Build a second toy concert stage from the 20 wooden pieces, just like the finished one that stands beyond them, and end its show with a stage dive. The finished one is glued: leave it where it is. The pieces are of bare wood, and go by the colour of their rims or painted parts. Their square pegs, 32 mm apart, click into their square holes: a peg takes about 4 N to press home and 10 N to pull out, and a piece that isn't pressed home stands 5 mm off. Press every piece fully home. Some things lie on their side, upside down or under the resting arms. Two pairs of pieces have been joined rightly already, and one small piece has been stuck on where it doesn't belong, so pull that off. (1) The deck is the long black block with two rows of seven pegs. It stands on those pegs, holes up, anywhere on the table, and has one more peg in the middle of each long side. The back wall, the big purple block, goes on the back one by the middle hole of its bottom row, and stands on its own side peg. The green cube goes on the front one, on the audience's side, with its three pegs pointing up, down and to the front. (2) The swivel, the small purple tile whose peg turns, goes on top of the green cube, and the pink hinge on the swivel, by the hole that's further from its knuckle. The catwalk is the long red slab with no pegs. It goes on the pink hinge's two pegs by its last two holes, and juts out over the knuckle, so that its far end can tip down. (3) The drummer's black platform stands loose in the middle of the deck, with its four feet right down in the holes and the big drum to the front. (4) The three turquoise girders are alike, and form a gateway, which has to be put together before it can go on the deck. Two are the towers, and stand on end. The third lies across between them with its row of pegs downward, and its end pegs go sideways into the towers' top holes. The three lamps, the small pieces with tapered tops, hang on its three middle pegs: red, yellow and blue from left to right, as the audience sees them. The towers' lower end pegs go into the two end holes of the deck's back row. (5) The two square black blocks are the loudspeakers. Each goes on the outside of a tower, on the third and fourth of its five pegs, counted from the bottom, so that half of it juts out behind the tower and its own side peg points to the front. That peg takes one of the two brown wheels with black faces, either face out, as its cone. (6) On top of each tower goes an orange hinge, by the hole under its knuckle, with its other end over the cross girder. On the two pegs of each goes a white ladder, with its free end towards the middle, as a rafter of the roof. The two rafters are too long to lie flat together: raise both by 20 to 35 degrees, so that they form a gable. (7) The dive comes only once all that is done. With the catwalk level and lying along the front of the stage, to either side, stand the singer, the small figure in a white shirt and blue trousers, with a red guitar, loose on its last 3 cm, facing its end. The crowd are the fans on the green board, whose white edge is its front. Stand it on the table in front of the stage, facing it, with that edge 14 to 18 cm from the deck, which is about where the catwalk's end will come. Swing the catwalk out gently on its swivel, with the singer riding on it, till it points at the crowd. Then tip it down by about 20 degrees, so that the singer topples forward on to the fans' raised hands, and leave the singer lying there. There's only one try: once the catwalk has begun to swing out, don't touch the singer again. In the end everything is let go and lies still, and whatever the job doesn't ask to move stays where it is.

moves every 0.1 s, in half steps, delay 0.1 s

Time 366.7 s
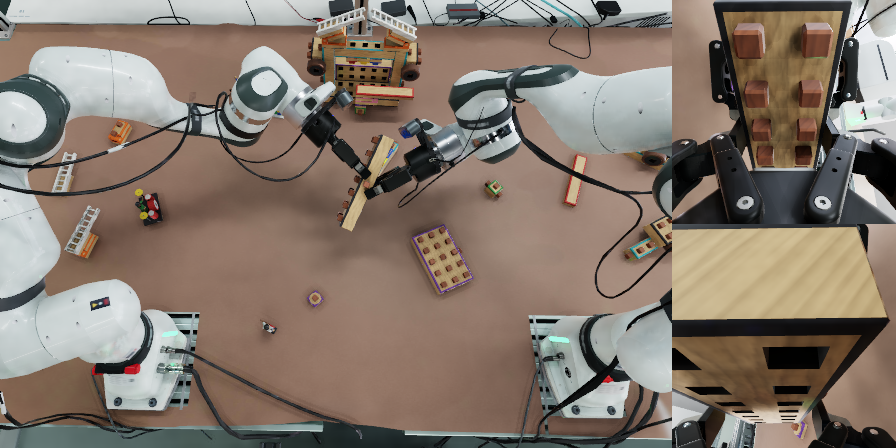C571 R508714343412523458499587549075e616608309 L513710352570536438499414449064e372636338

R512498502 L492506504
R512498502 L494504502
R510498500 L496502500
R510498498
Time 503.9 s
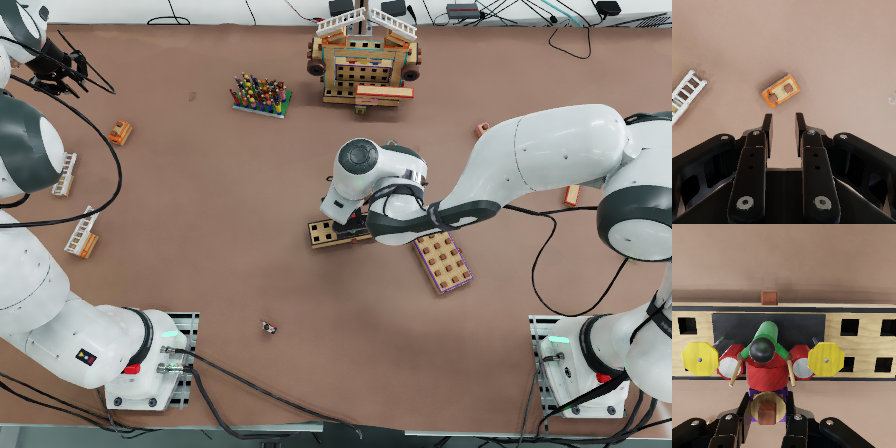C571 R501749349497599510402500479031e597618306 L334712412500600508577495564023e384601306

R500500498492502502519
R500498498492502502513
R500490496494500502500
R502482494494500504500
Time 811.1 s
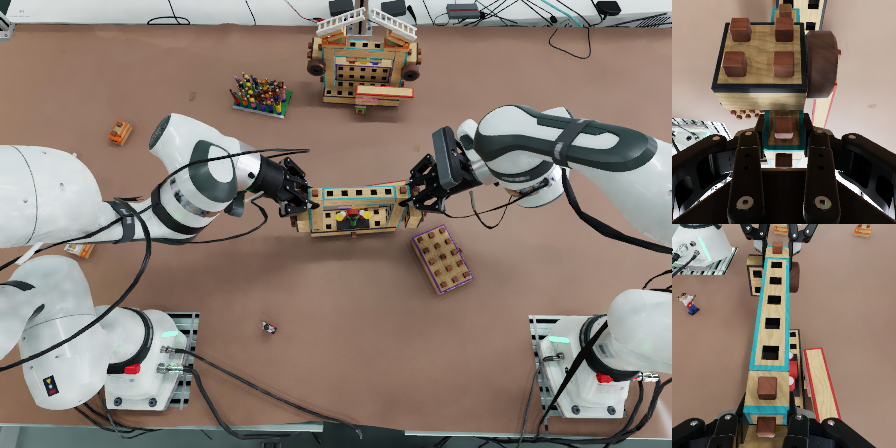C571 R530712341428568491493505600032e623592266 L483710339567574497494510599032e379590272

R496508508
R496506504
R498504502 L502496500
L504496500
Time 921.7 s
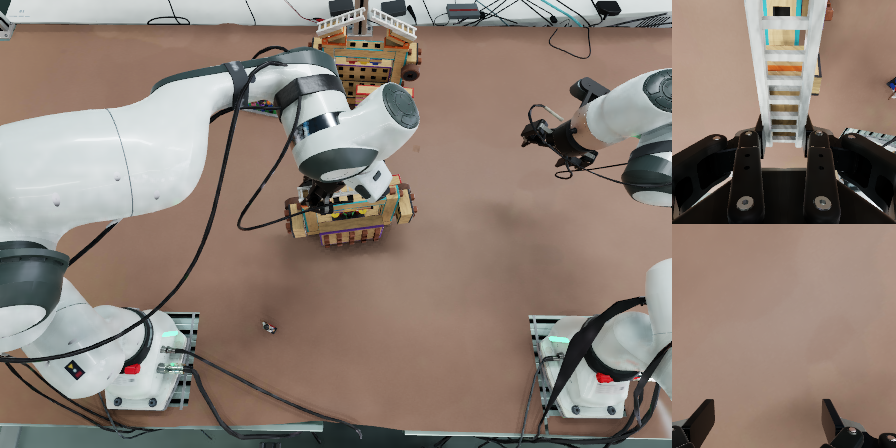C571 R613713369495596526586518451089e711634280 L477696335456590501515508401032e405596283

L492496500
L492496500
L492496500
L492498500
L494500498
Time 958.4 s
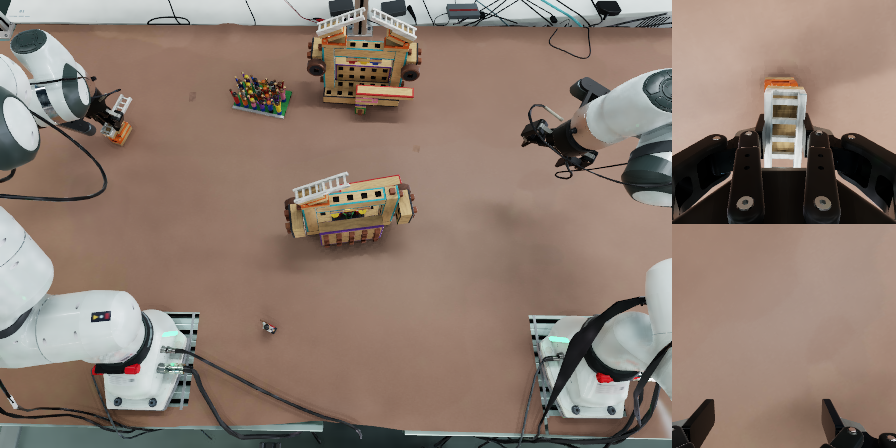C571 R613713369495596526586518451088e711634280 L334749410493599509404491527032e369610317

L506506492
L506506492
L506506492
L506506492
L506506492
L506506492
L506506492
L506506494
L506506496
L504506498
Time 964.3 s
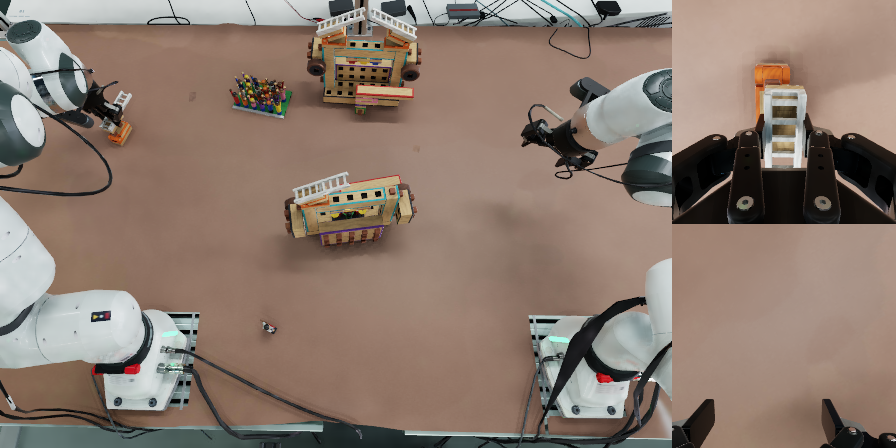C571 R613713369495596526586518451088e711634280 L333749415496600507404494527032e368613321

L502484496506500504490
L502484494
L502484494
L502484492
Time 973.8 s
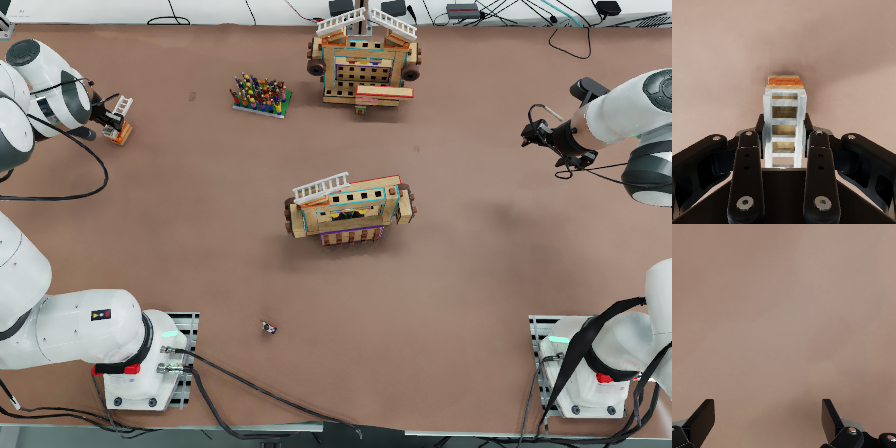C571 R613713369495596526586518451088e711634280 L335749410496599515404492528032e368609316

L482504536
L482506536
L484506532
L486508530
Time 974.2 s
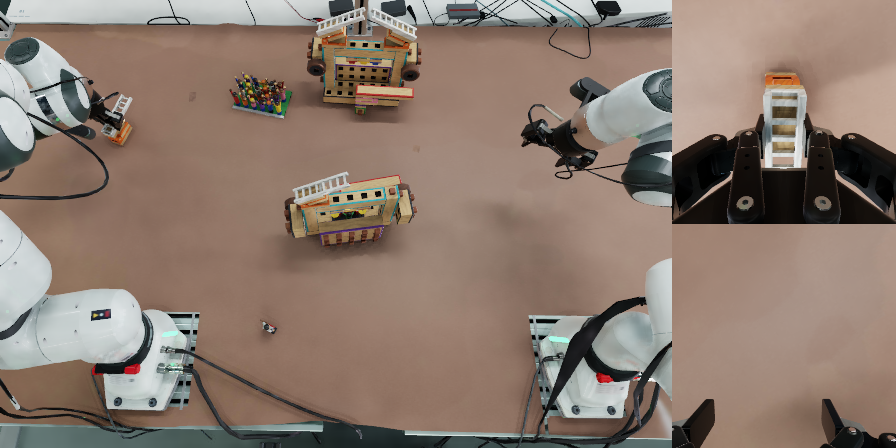C571 R613713369495596526586518451088e711634280 L334749411496599515404492528032e368609317

L486504530
L486494532
L486494530
L486494530
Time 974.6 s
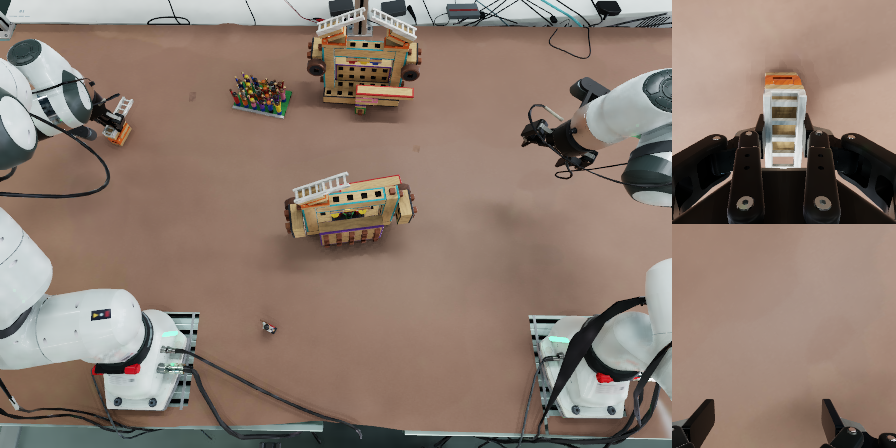C571 R613713369495596526586518451088e711634280 L334751411496599515404492528032e368610318

L488496528
L490496522
L492496516
L494496510
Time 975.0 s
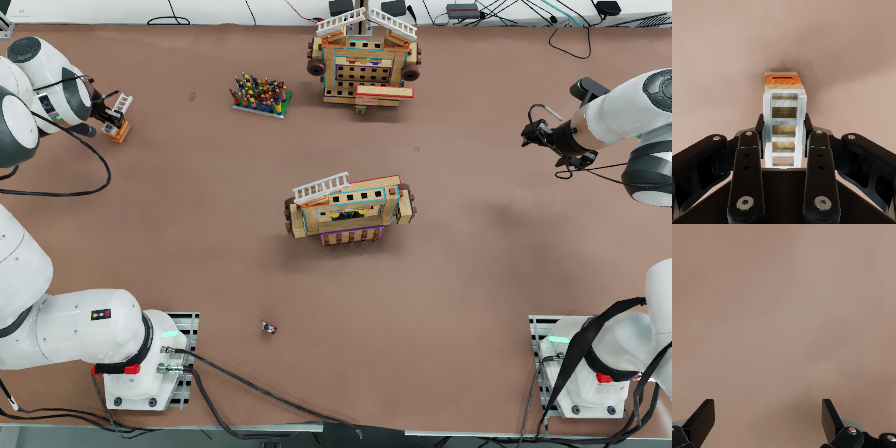C571 R613713369495596526586518451088e711634280 L333751414495599516404491528032e367612319

L496496504
L498496500
L500496498
L500496498
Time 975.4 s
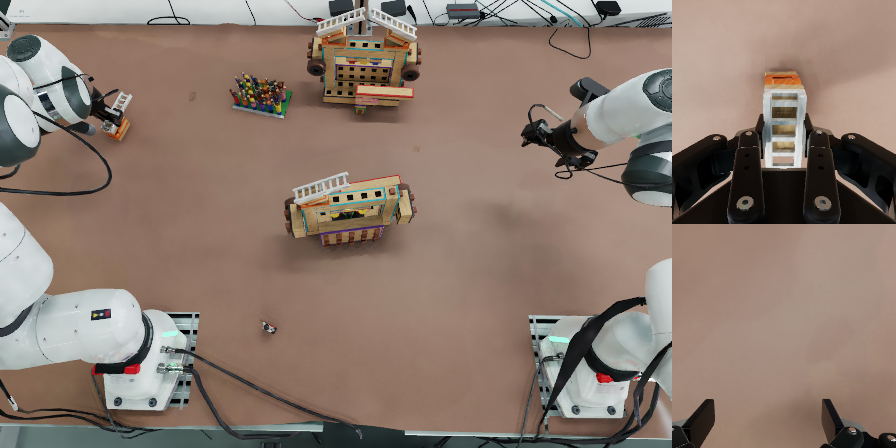C571 R613713369495596526586518451088e711634280 L332751415495599516404491527032e367612319

L500496498
L500496498
L500496498
L502496498
L504496498
L504496500
L504496498
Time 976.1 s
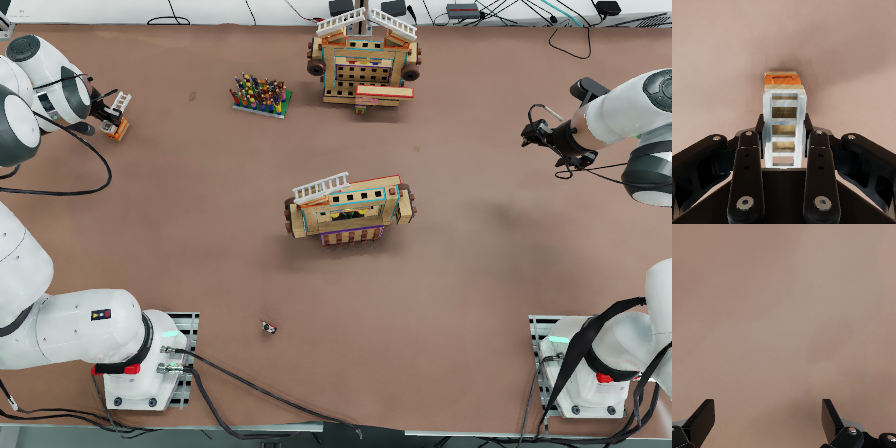C571 R613713369495596526586518451088e711634280 L332751415495599516404491528032e367612320

L504496498
L502496498
L502496498
L502496498
L500498498496500498490
L496500500490498494490
L496502498486498490490
L496504500484500488490
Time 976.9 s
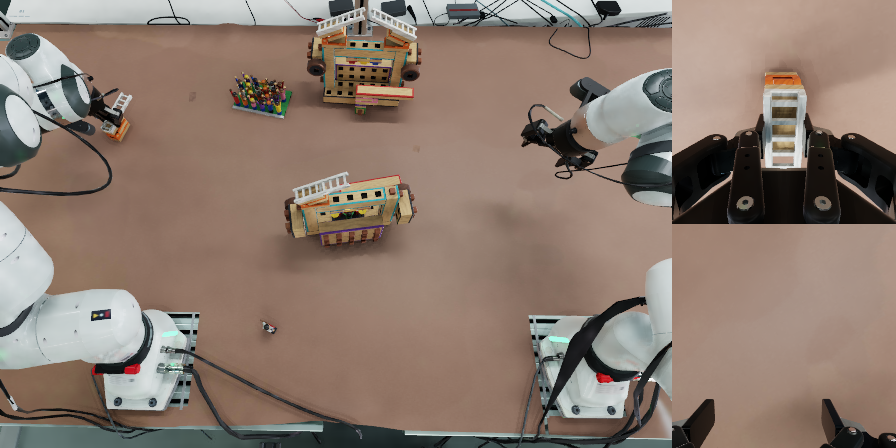C571 R613713369495596526586518451088e711634280 L333750414496599514404493527032e367612320

L496512502488500492490
L494522500492500494490
L496532496494500496490
L498536492
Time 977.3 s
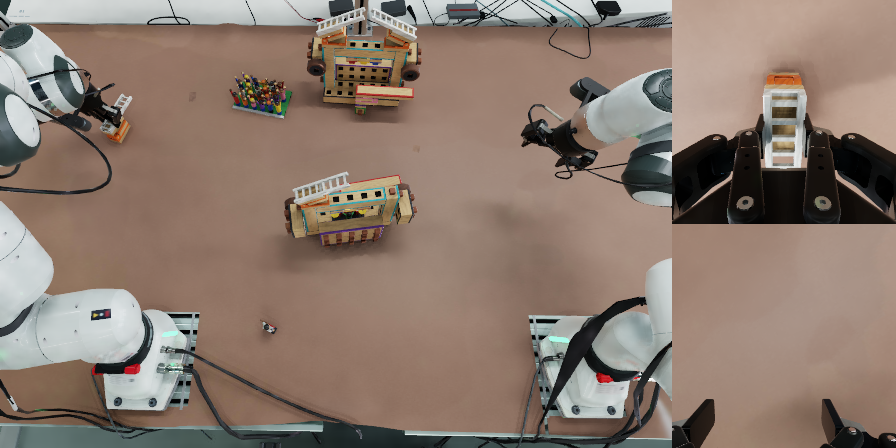C571 R613713369495596526586518451088e711634280 L333750413500600508404498527032e367612320

L498536490
L500540486
L500540486496502500490
L500540486498502504490
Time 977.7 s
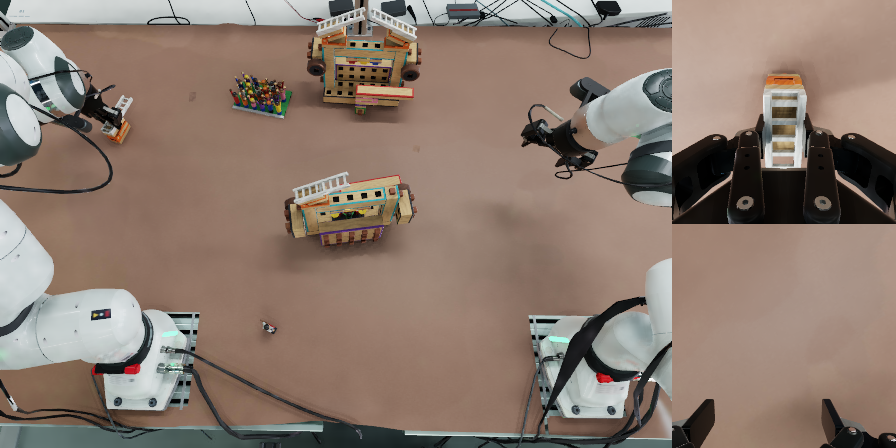C571 R613713369495596526586518451088e711634280 L333751413501600508404498527032e367613320

L500540486492502504490
L500540486488502504490
L500540486486502498490
L500540486486500490490
L500538486494500488490
L500538486502500488490
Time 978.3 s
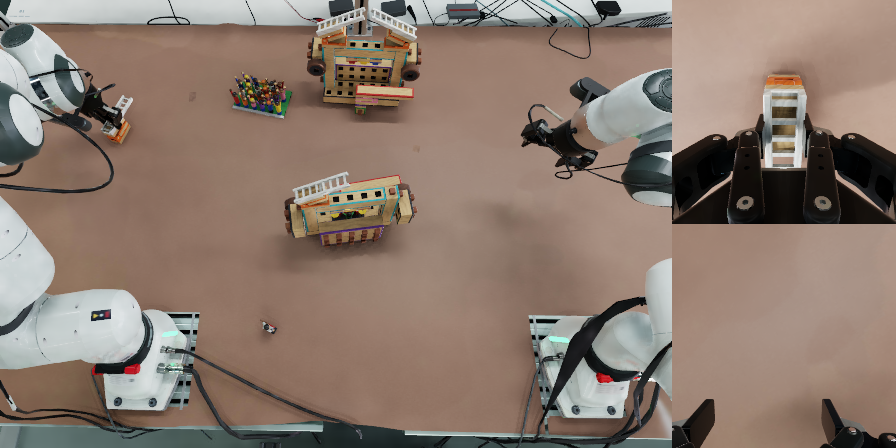C571 R613713369495596526586518451088e711634280 L333751413502600506404500527032e367613321

L500538486506500494490
L500536486510500502490
L500536486506500512490
L502534486500500516490
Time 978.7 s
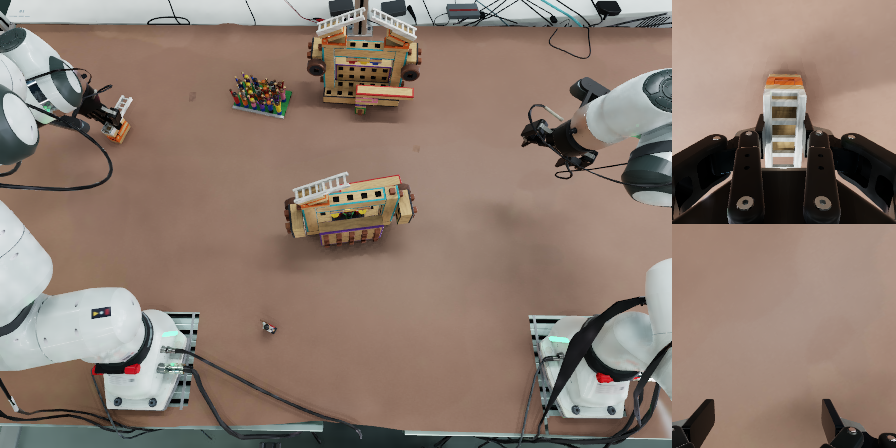C571 R613713369495596526586518451088e711634280 L333752413504600509404502527032e366613321

L502530486492500512490
L500530486486500508490
L500530486488500502490
L498530486492500498490
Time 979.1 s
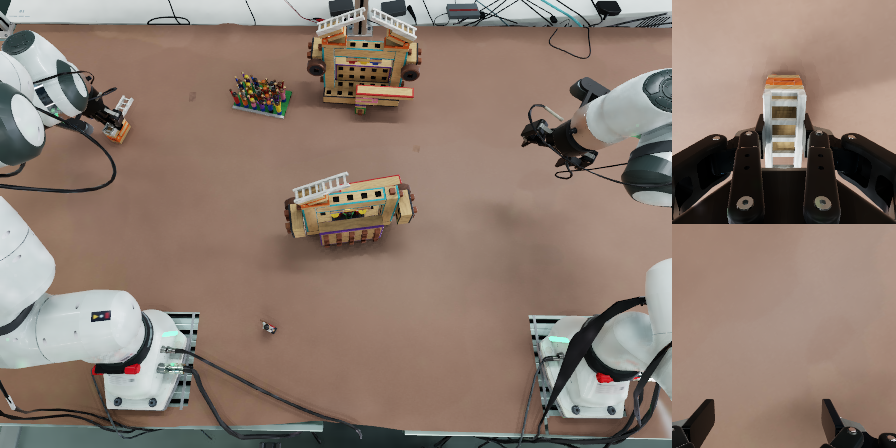C571 R613713369495596526586518451088e711634280 L334752412501600509404499528032e368613321

L494522498
L490512508496498500490
L490506514
L488502520498500500490
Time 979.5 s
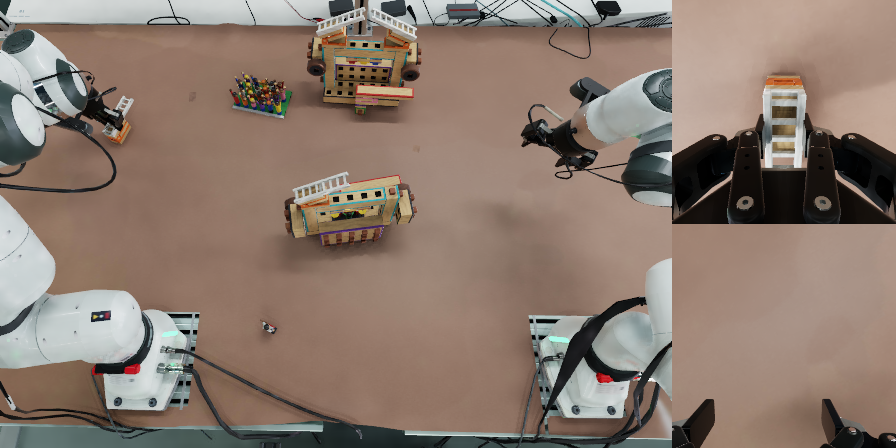C571 R613713369495596526586518451088e711634280 L334752412501600508404499528032e368613321

L488502518
L488504514
L488508508
L488510506
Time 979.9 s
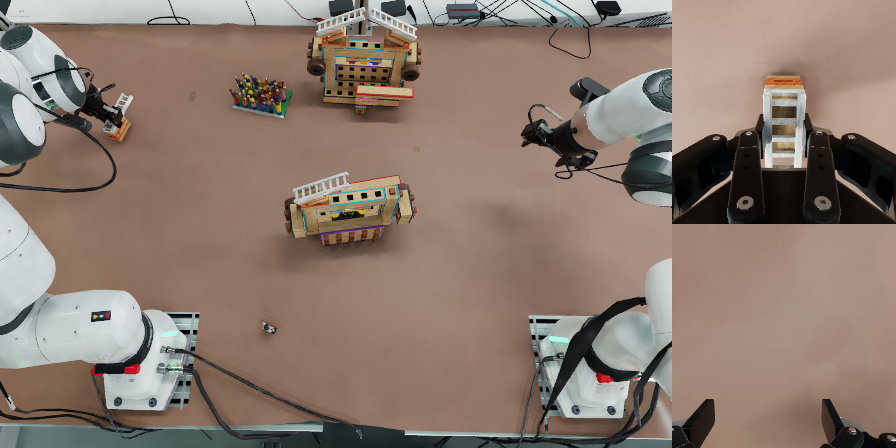C571 R613713369495596526586518451088e711634280 L333751414502600508404499528032e367614321

L490512506
L490510506
L494508506
L496504504
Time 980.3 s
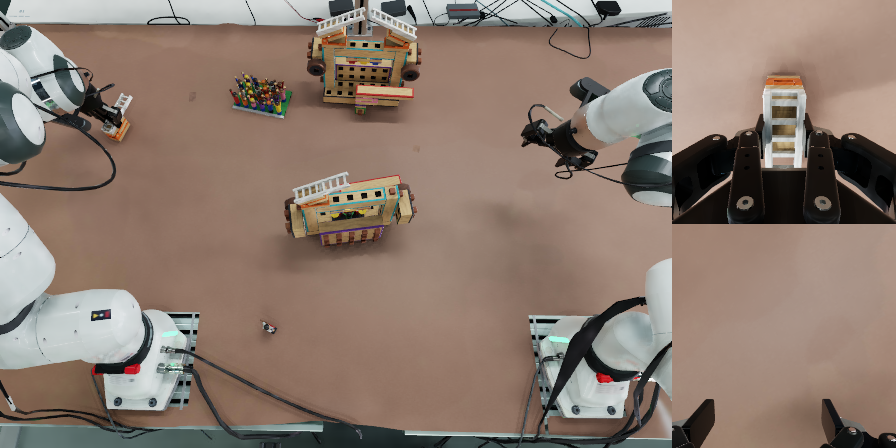C571 R613713369495596526586518451088e711634280 L332752414502600508404500528032e367614322

hold
hold
hold
hold
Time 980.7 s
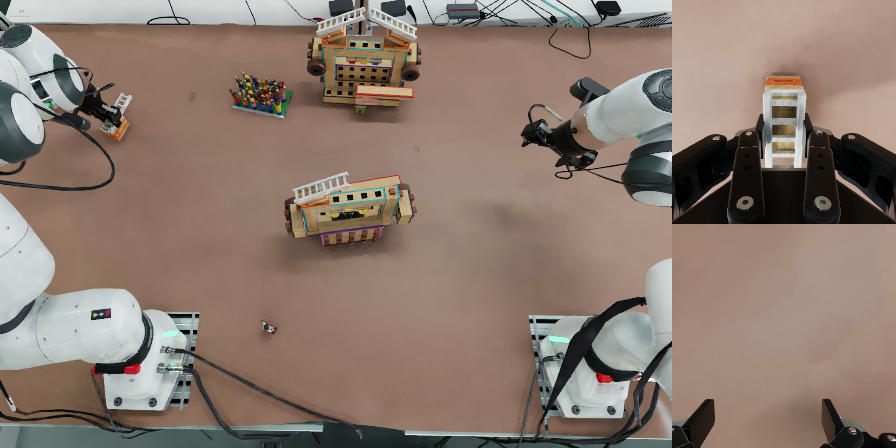C571 R613713369495596526586518451088e711634280 L332752415501600507404499529032e366615322

hold
hold
L506460496
L512420492
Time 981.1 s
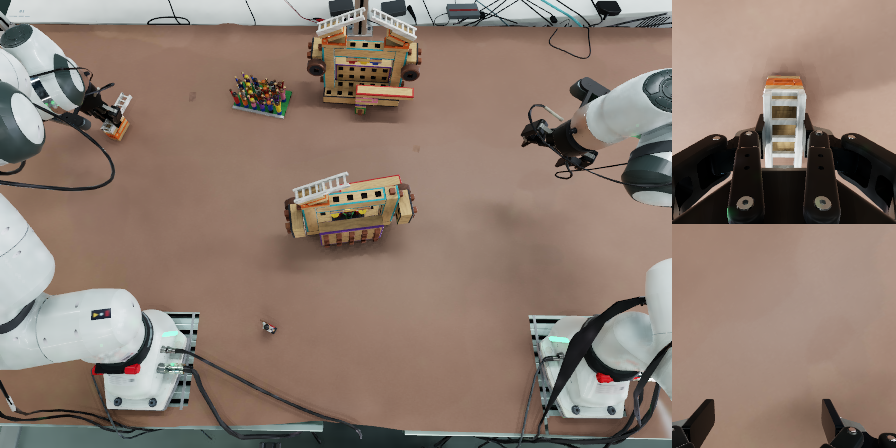C571 R613713369495596526586518451088e711634280 L332752415501600507404499528032e366614322

L524374488
L534336480
L544312472
L550304464
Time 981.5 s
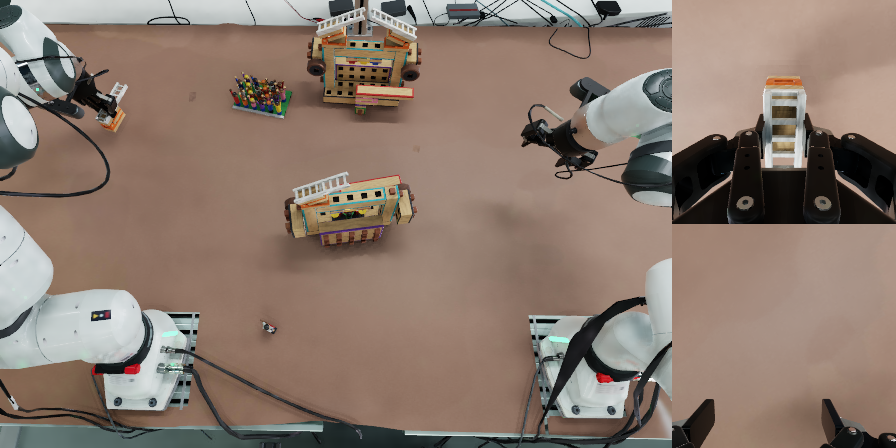C571 R613713369495596526586518451088e711634280 L335735416501600507404499528032e369608314

L554308456502514500490
L556316452502526502490
L556324450502544502490
L556328452502560502490
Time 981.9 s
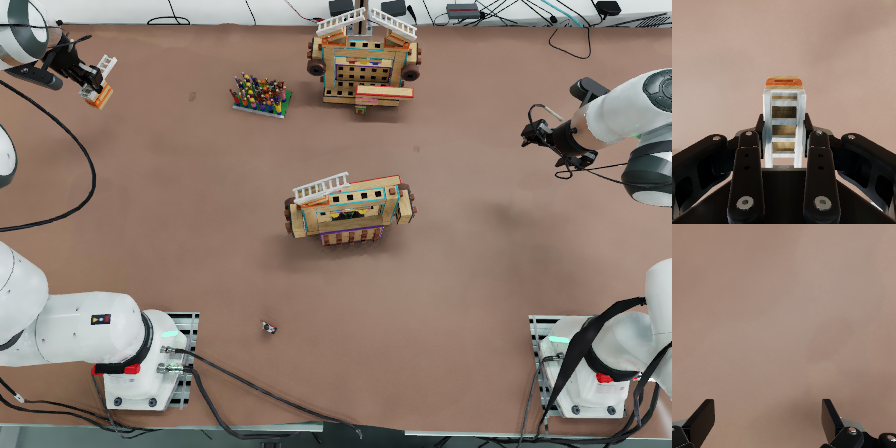C571 R613713369495596526586518451088e711634280 L341709414500600507406498534032e372599302

L556328456502574502490
L556326462502580504490
L566338465502588504490
L576352465502592506490
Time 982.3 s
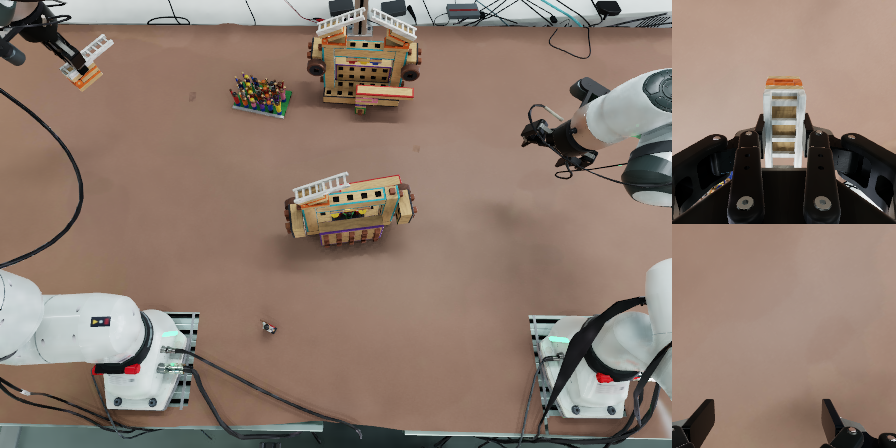C571 R613713369495596526586518451088e711634280 L349684409500600506423496563032e375594289

L598388459502594506490
L614418453502596504490
L632452443502598504490
L641474435502598504490
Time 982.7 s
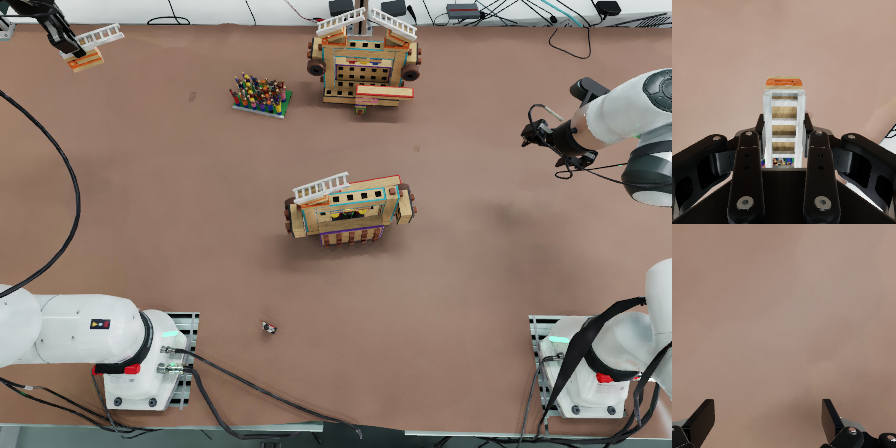C571 R613713369495596526586518451088e711634280 L365666404500600507464494593032e377591280

L645492427502598506490
L645500421502598506490
L643500417502598504490
L639498419502598504490
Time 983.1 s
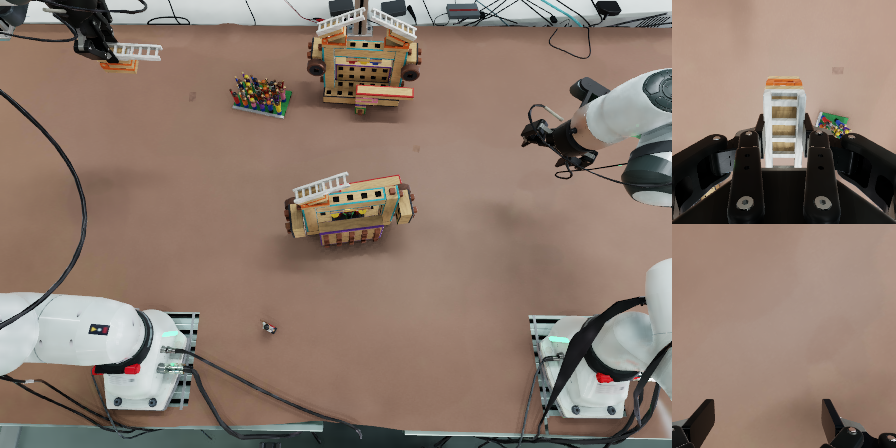C571 R613713369495596526586518451088e711634280 L387665397499600506510494599032e380590273

L635498421504598504490
L633498421504598504490
L631500423502598504490
L629500425502598504490
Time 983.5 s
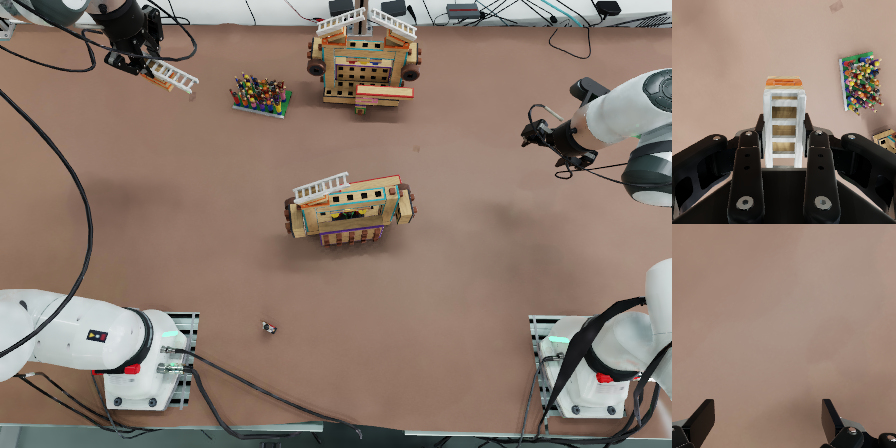C571 R613713369495596526586518451088e711634280 L406665389499600506549495587032e381590267

L629500427502598504490
L629500427502598504490
L629498427502598504490
L629498427502598504490
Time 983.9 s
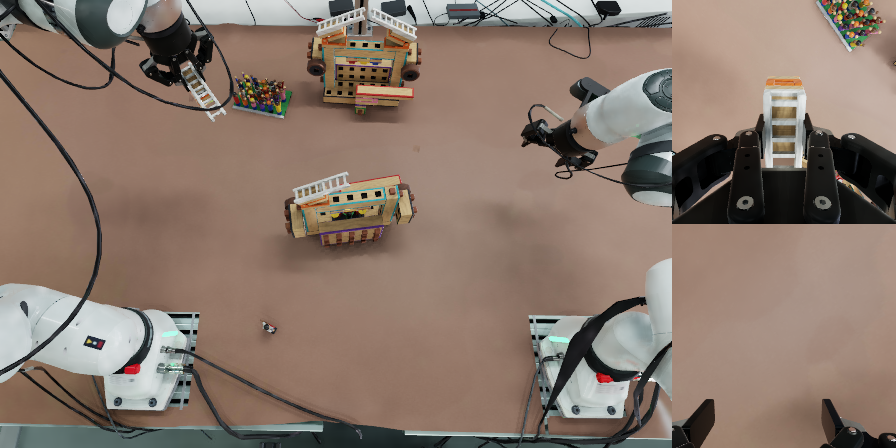C571 R613713369495596526586518451088e711634280 L427665381499600507584497555032e382590265

L629498427500598504490
L631496429500596504490
L635496433500596504490
L638496439500598504490
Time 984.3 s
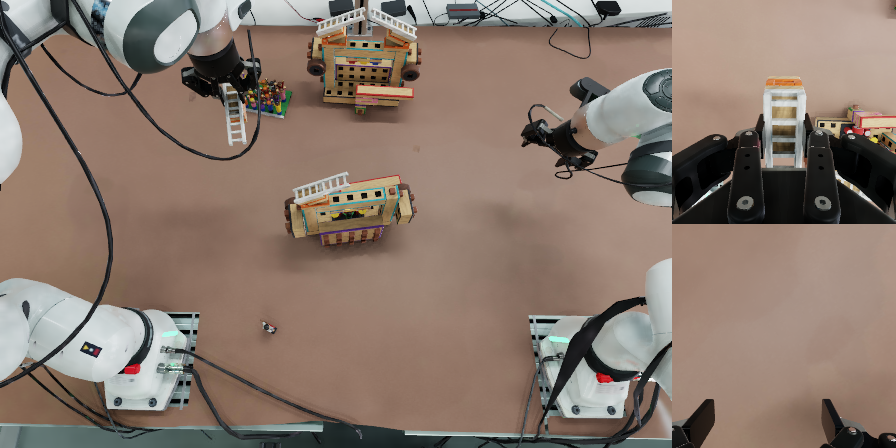C571 R613713369495596526586518451088e711634280 L447665371498600508599501511032e383590264

L646496443498598504490
L650496447498598504490
L656498447498598506490
L660498447498598506490
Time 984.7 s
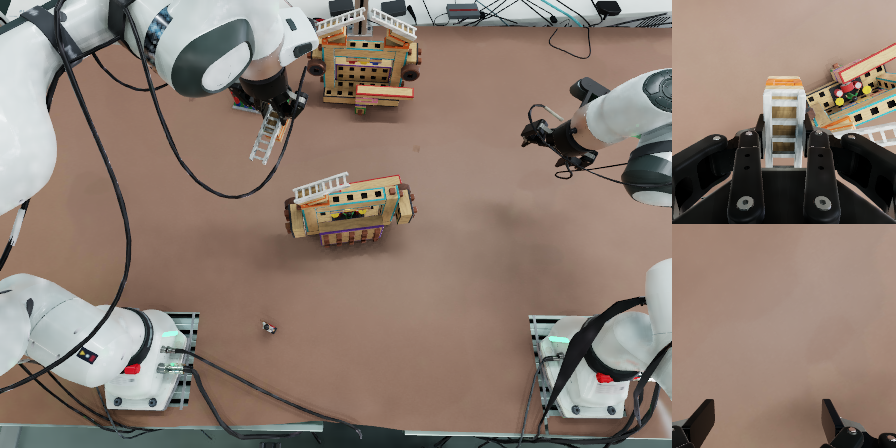C571 R613713369495596526586518451088e711634280 L471665360499600509591504459032e387591268

L666496443498596506490
L668496439496596508490
L666510439496596508490
L666524441496596508490
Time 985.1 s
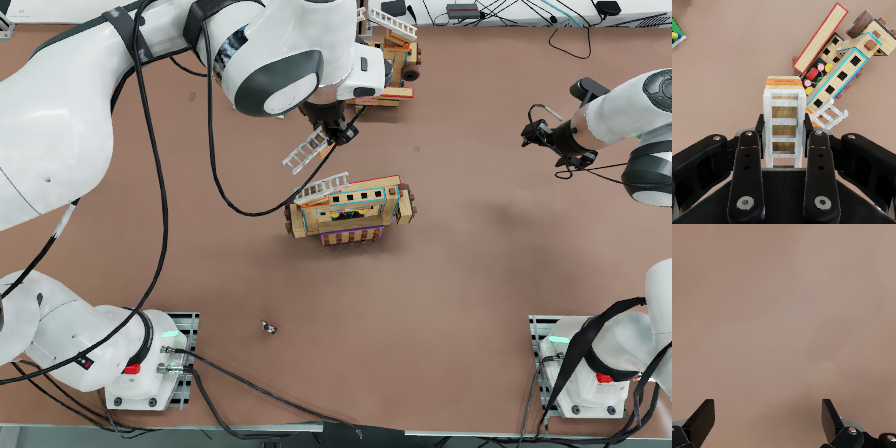C571 R613713369495596526586518451088e711634280 L495666350500600510563508423032e396593276

L646564451496590508490
L624598457494584508490
L590616471494564504490
L566618481496546500490
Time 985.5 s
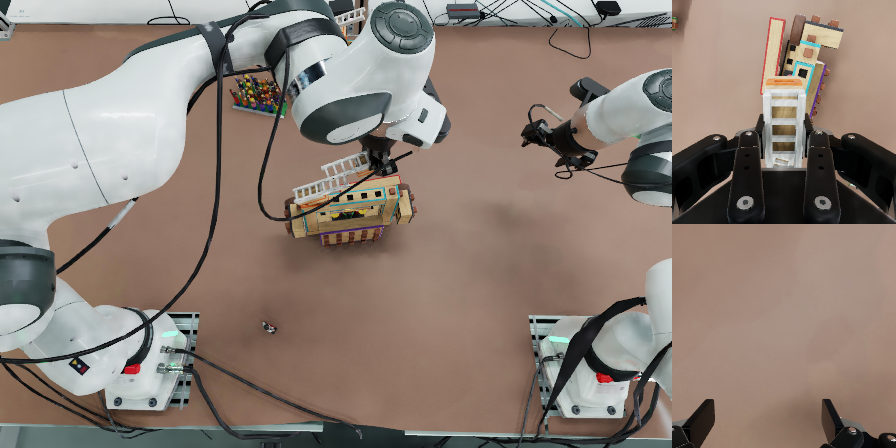C571 R613713369495596526586518451088e711634280 L514679343498600509528509404032e406597285

L546608486498528498490
L530598486500520498490
L516562484500514498490
L506532486502512500490
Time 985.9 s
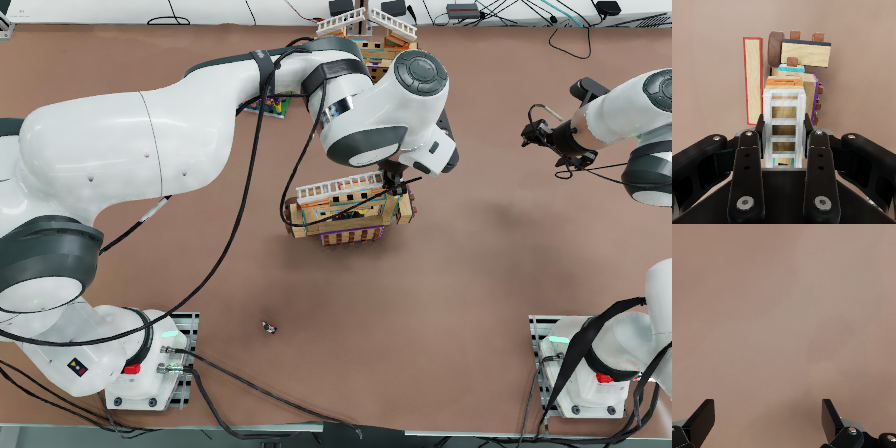C571 R613713369495596526586518451088e711634280 L520694343499600507521507402032e412601290

L500506488502510498490
L500494490502510498490
L498492490502508498490
L498492490502508498490
